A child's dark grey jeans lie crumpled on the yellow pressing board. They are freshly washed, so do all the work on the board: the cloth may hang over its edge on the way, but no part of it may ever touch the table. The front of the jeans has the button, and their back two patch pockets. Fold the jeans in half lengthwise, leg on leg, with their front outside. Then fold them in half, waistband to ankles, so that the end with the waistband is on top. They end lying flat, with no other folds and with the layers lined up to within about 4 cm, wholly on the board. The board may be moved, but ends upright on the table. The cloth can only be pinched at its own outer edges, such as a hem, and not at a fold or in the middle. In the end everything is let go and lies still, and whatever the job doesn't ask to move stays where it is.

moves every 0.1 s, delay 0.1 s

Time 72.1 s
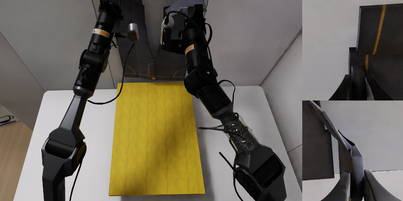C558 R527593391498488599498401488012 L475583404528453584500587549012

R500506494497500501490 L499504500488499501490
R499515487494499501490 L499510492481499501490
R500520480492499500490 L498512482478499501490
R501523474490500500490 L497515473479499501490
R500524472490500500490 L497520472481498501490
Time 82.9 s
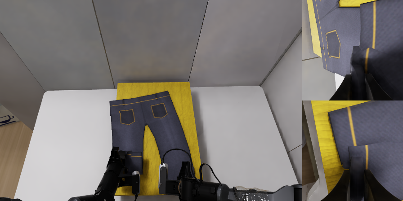C558 R528709292504597523504477597012 L472695319514555582498584445012

L501495513503498500490
L501495510503498500490
L500496507
L500497505
L500497504
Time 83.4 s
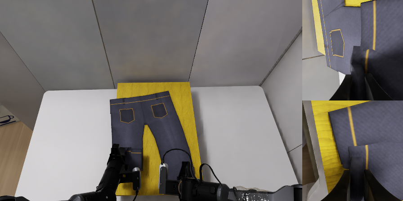C558 R528709292504597523504477597012 L472694321513553584498585447012

L500497504
L500497504
L500497504
L500498503
hold
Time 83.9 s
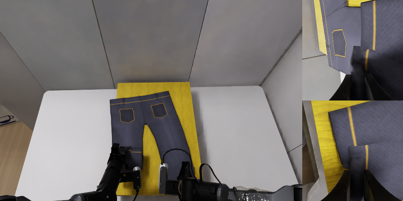C558 R528709292504597523504477597012 L472694322512552584498585448012

hold
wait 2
R500498501500500500514
R500497503500500500510
R500485502500500500516
R499473501500501501509
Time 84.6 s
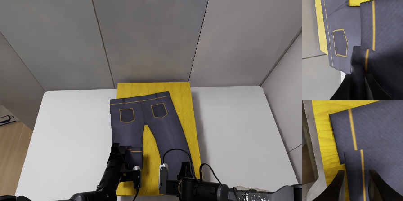C558 R528709292504597523502477597024 L472694322512552585499585448012

R500468501503507505505
R503469501505514509500
R506478503505520510500
R507485505505523510500
R509492506504524508500
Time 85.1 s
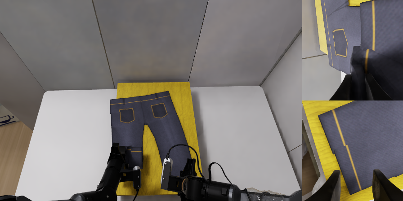C558 R529700293499596526521474594029 L472694322512552585499585448012

R511496506503524507500
R511498506502524507500
R511499507502525507500
R510500508502525508500 L502500497
R510500509502525508500 L503500494501501500490
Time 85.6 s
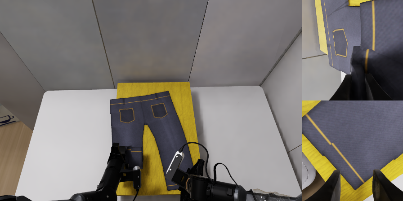C558 R533700295501596528552476582029 L472693322512552585499585448012

R508500509502525509500 L506499487504502499490
R507499509503524509500 L509500480505503499490
R506499509503524509500 L509502475507504499490
R506499509503524509500 L508503472507505499490
R506499509502524510500 L504506474507503499490
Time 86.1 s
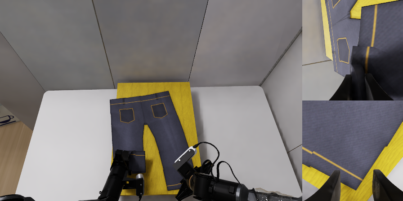C558 R535701298501596529577480560029 L477693315518545588497589455012

R507499508502524510500 L501508476506500500490
R507499508502524510500 L498508477504499499490
R507500508502525510500 L495507476502499498490
R506499508503523509500 L493506477500501498490
R505499507503520508500 L493505480
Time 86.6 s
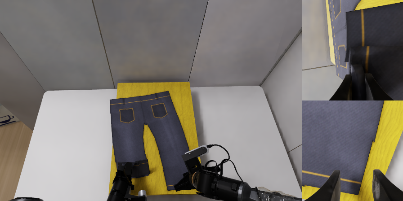C558 R538702300501595530594489532029 L480695305522539590498592461012

R504498507503516507500 L493505483499502499490
R503498505502511505500 L493504489
R503497505502509505500 L493504491
R503497504502508504500 L494504492499500500490
R503497504502509504500 L494504491498500500490
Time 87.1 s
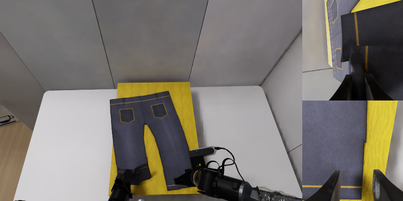C558 R539703302501595531599494516029 L480695300525539589499592460012

R503498504502509504500 L493504491498501500490
R503498505502509504500 L493503491
R503498504502508504500 L493502492499501499490
R502497504502506503500 L494502495
R502497503502503503500 L494501498
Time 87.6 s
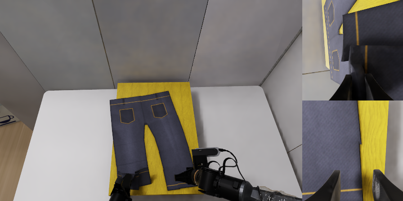C558 R540703302501595531600497506029 L480696297528540587499591459012

R501497503502502502500 L494501500
R501497503 L494501500
R501497502 L494501500
R501497502 L494501500
R501498501 L495501500
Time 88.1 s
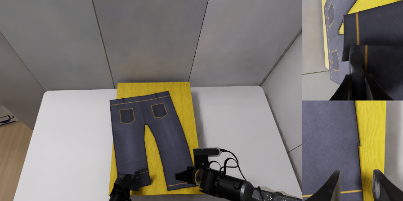C558 R540702303500595533600499504029 L479696297528540587499591459012

L497501500
hold
hold
hold
L501489502500501500490
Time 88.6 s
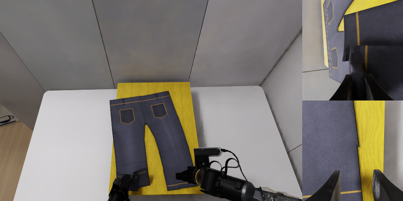C558 R540702303500594533600499504029 L478696297527540588499591459012

L501478504501502500490
L501471506502504501490
L503468507503504501490
L503470506503504501490
L504473505503503501490
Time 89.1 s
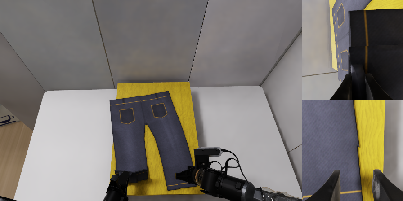C558 R540702303500594533600499504029 L478686298532538587498592460012

L503481504503502502490
L503486503502502501490
L502493501502501501514
L502497499501500500510
L501493488496505500516
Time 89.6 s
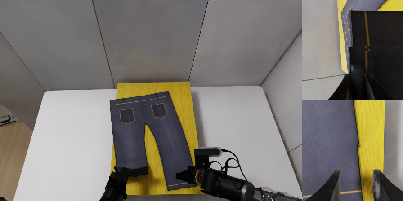C558 R540702303500594533600499504029 L478682299533537587496593463021

L500489477491509500508
L501480481489507493505
L502475490488502487500
L505468502489496482500
L509464508489493480500
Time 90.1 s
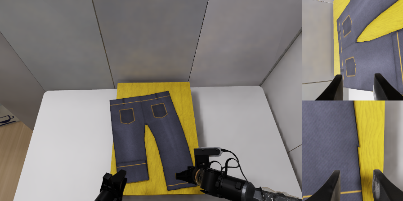C558 R540702303500594533600499504029 L478675295541542581507587451029

L512471515489489483500
L514480519488486486500
L517490524487483489500
L519498527488482492500
L521502529488481493500
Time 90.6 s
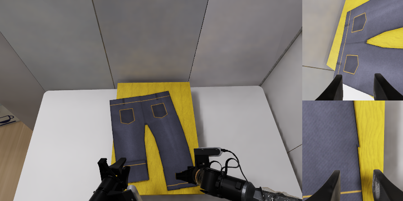C558 R540702303500594533600499504029 L480666304530547583536575445029

L522504531489481492500
L523505531489481491500
L523505532489481490500
L524507532489481489500
L524508532490481487500
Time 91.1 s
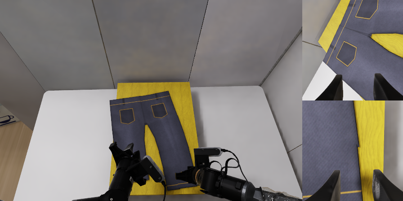C558 R540702303500594533600499504029 L486669317509557582559563450029

L526510532491481486500
L527511533491481486500
L530512534491482485500
L532513534492483485500
L525509525494489488500
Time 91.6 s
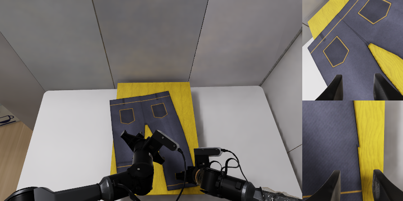C558 R540702303500594533600499504029 L494674330497566575582545464029

L526510524495490488500
L529511527495489487500
L528510526496490488500
L529512527496490488500
L531512529497490487500
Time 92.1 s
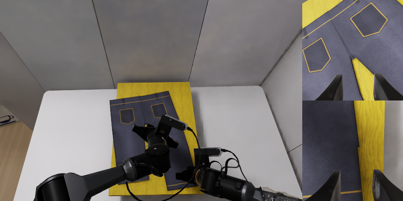C558 R540702303500594533600499504029 L503680339494571570592531477029

L529511528497490487500
L529513529497490486500
L530515531497489485500
L527513529497490487500
L527515530497489486500
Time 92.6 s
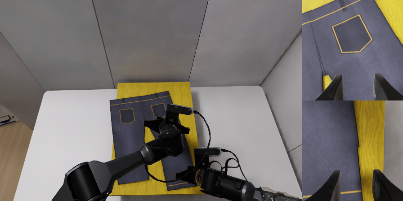C558 R540702303500594533600499504029 L514687350495575566599513492029

L527516531497489485500
L523513527498490487500
L520514526498490487500
L517513525498490488500
L516512524498490488500
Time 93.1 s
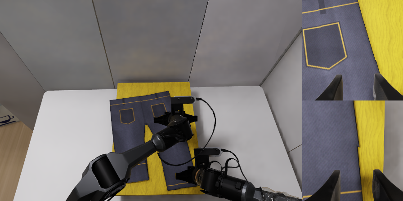C558 R540702303500594533600499504029 L523694360499578563600496507029

L511509519499493491500
L508508516499494492500
L507506514500495493500
L507505514500495493500
L505504513500496494500
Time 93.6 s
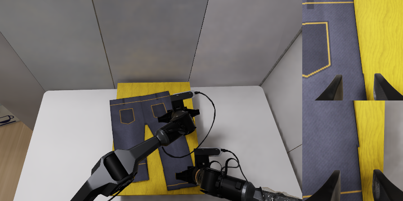C558 R540702303500594533600499504029 L526698365501579561598486517029

L504504512500496495500
L504504512500496495500
L504503512500496495500
L503503511500497495500
L502501509501498497500
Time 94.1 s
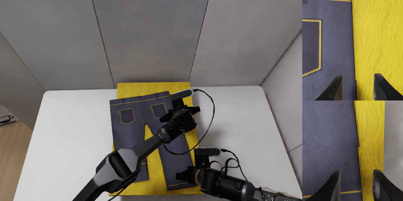C558 R540702303500594533600499504029 L527701367502580559595481523029

L501499508
L501498507
L500497506
L500497506
L500497506
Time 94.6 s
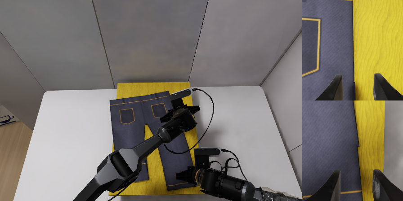C558 R540702303500594533600499504029 L527702368501581559595480525029

L501497506
L501497504
L502497503
L502498502
L501499501
hold
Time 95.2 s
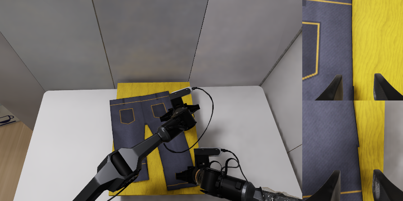C558 R540702303500594533600499504029 L528701369502580560595479525029

hold
hold
hold
hold
hold
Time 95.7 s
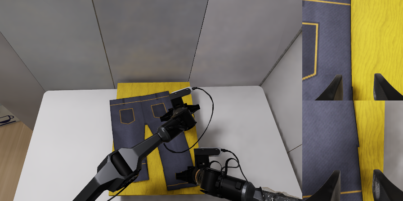C558 R540702303500594533600499504029 L528702369502580560595479524029

hold
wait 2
L496490495498508501500
L491481490496515503500
L480482484493518506500
L471486481492516508500
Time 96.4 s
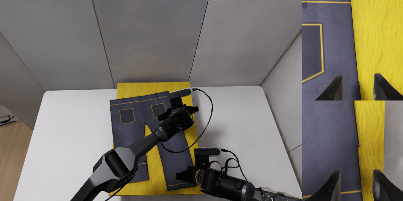C558 R540702303500594533600499504029 L525698366506582557598484513029

L472494482492512508500
L470499481492511508500
L468500479492512508500
L470500479493511507500
L469499478493512507500
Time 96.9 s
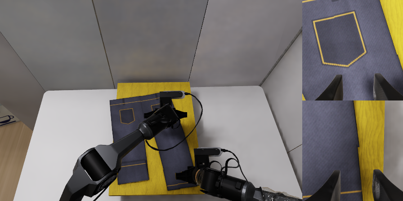C558 R540702303500594533600499504029 L510695358503588547600498497029

L468499477493513507500
L472500478493513506500
L473501476493514506500
L472502473492515506500
L477502476493513505500
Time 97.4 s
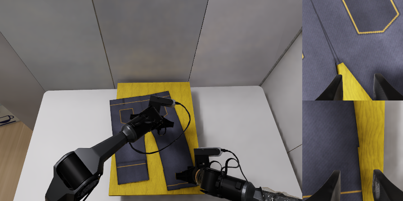C558 R540702303500594533600499504029 L497695349501592538597508477029

L479501475494516504500
L480500473494518503500
L483499472495522502500
L486499474496523501500
L490500476497524501500
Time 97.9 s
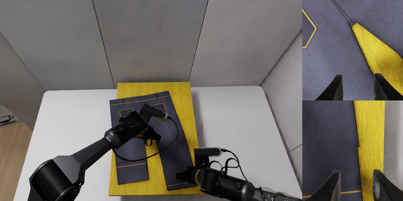C558 R540702303500594533600499504029 L488694339505595530587511452029

L491501477497524501500
L492503477497525500500
L493504477497525500500
L493505477498524500500
L493506477498524500500
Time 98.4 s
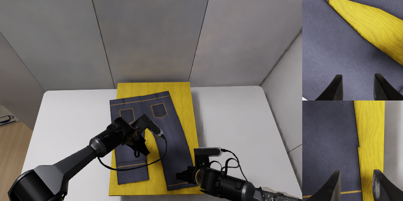C558 R540702303500594533600499504029 L483695330512596524564511424029

L493507476498524500500
L493507476498524500500
L493507476498523499500
L494506479499520499500
L496505482499516498500
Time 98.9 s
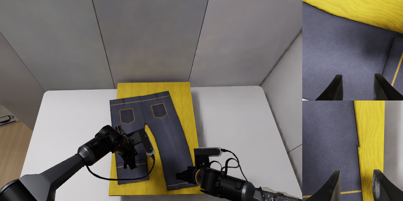C558 R540702303500594533600499504029 L479698321518597517534510407029

L499503489499509498500
L500502490499507498500
L500502491499506498500
L499503490498507498500
L499503490498507498500
